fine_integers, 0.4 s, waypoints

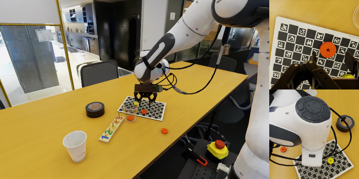R 541 -135 63, -1 0 -100, 80 61 0, 56. Camera 106 463 527, 60 -68 -43, -74 -67 2
54110,-13460,6326,-13912,-28093,30,5602

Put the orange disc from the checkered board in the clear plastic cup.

54327,-13573,2585,-14239,-27988,103,5582
